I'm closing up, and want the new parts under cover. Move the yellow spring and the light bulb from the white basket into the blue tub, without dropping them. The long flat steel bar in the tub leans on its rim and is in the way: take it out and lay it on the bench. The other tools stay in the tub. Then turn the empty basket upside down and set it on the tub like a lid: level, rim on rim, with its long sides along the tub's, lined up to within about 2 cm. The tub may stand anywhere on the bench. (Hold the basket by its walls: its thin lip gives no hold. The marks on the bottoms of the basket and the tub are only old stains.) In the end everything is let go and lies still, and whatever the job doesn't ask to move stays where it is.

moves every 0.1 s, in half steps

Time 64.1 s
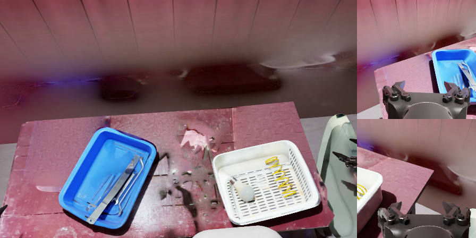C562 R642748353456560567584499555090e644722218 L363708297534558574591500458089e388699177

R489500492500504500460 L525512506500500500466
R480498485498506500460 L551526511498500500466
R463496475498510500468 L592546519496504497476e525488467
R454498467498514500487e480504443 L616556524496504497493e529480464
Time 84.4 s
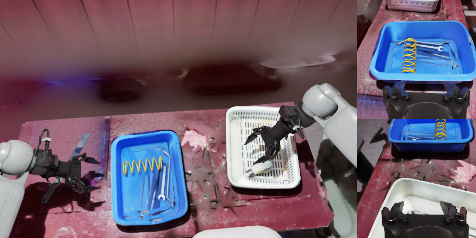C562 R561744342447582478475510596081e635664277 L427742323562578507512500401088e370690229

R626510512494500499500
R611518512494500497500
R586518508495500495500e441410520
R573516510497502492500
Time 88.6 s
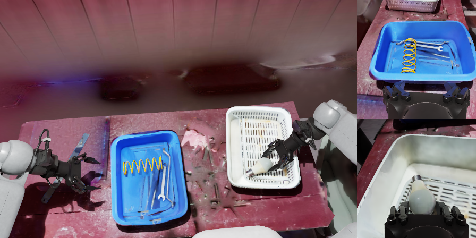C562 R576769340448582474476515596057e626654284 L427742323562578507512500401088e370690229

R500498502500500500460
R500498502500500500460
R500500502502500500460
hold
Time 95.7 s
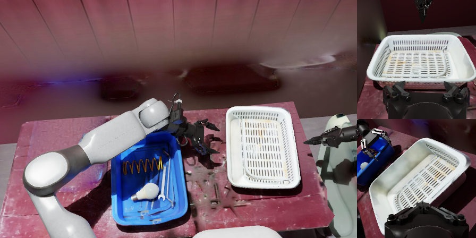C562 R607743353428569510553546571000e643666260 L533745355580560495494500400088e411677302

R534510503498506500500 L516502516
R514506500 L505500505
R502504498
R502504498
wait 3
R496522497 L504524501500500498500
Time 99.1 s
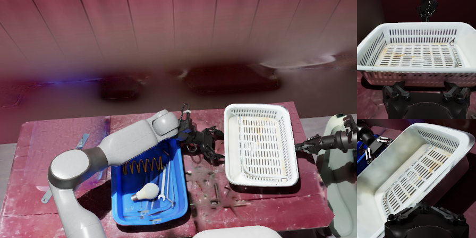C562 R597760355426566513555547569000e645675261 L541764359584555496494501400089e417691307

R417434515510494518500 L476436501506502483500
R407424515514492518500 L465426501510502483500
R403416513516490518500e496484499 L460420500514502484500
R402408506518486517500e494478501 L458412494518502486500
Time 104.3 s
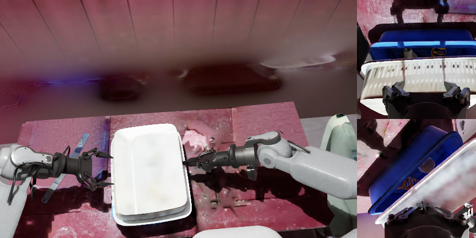C562 R495736333411545505468445423000e635667281 L441731323571569512486497599090e370696227

R477484475499492504500 L511496493
R481480475499494506500 L515496494
R481480475499494506500 L515496496
R481480475499494506500 L515496496
R481480475499494506500 L515496496
R483480475499494506500 L515496496
R483480475499494506500 L515496496
R479502479503496505500 L512518502504506499500
R477526481506498503500 L507542509508508497500
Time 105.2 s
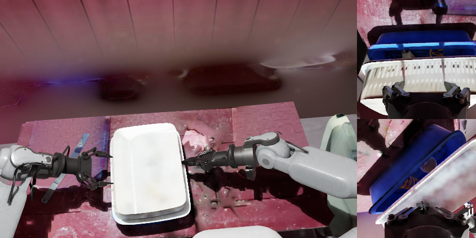C562 R495738334411544508467447422000e634667282 L441733324571569513487494599090e370696226

R477530475 L508546503504508499500
R480522473499496504500 L510536497500506498500
R481506475501496504500 L514518498
R484500473499494504500 L517510496
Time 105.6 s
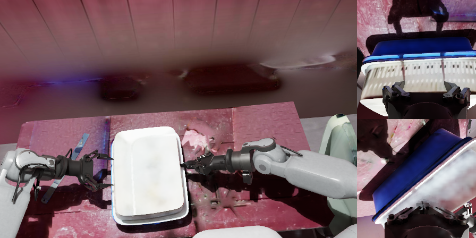C562 R494744334411544509466448422000e633669284 L439740325571569513489494599090e370696227

R483492475499494504500 L517500496
R483490475499494504500 L517498496
R483490475500494502500 L519496497
R486490474500494502500 L519496497
R486490474498494502500 L519496497
R486490474497494504500 L519496497
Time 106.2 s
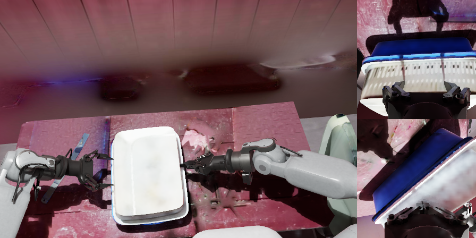C562 R494744334411544509466448422000e633669284 L439740325571569513489494599090e370696227

R484490473499494504500 L519496497
R483490475500494502500 L519496497
R486490474498494502500 L519496495
R486490474498494502500 L519496495
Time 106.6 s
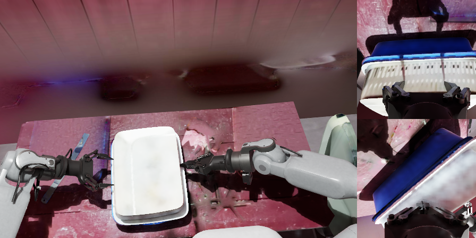C562 R494744334411544510466448422000e633669285 L439740325571569513489494599090e370696227

R486490474499492504500 L519496495
R486490474499492504500 L519496495
R486490474497494504500 L519496497
R483490475498494502500 L519496497
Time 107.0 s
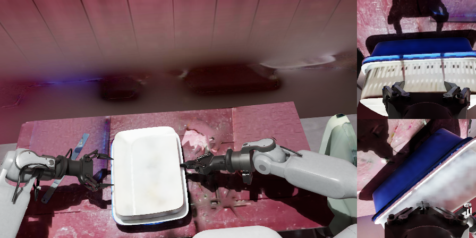C562 R494744334411544509466448422000e633669285 L439740325571569513489494599090e370696227

R483490475498494502500 L519496495
R491492480 L513498496
R496494485500496502500 L507498497
R501496494500500502500 L500500498500502500500
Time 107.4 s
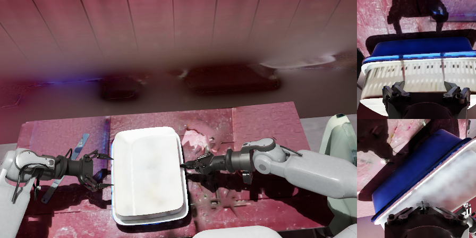C562 R494744333411544508467448422000e633669284 L439740325572569512489493599090e370696226

R506500503500502500500 L494502499500498500500
R523492505 L478494499501490492500
R542484506 L462488497502482486500
R550464505502502502540 L451476491503474480500
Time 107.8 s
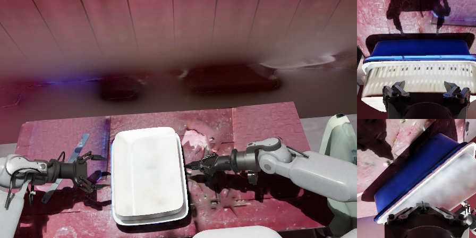C562 R498743332411545508467447422000e636670281 L436739324574565517483494598089e370698222

R552450501502502502540 L452466483503470476500
R541446498504502503540 L460464482503472478500
R531448498504502503540 L472466482503478482500
R521462495502500502540 L482474485502484486500
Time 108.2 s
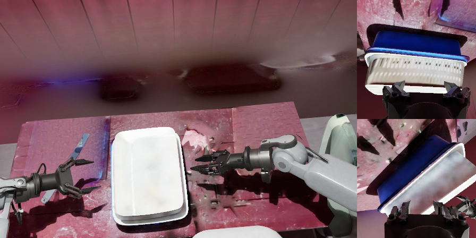C562 R507734332411544508467448422059e643674269 L427731321579552534462497593089e374704206

R516470498502500502538 L485482490501488490500
R508484497500500500522 L495492495501496496500
R502492500502502500510 L500496498
hold
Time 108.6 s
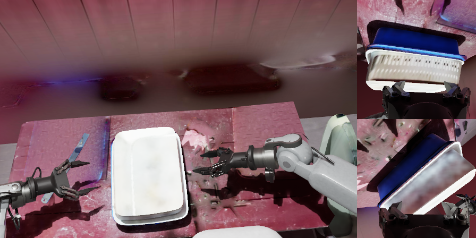C562 R508732331411544509466448422088e644676266 L425730320579549537459498591089e375706203

hold
hold
hold
hold
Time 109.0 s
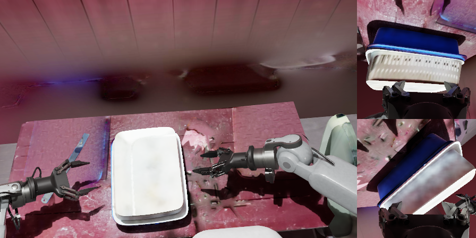C562 R508732331411544509466448422088e644676266 L425730320579549537459498591089e375706203

hold
hold
hold
hold
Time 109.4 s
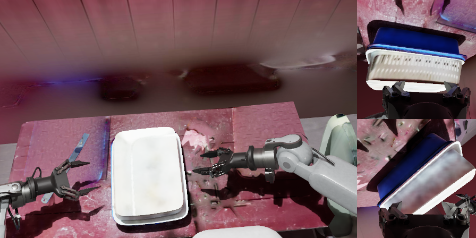C562 R508732331411544509466448421088e644676266 L426730320579549537459498591089e375706203

hold
hold
hold
hold
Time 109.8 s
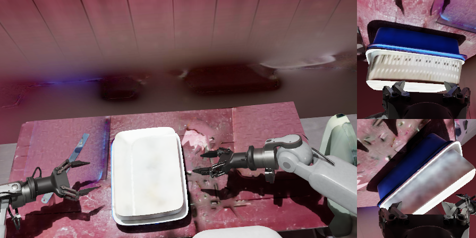C562 R508732331411544509466448421088e644676266 L426730320579549537459498591089e375706203

done
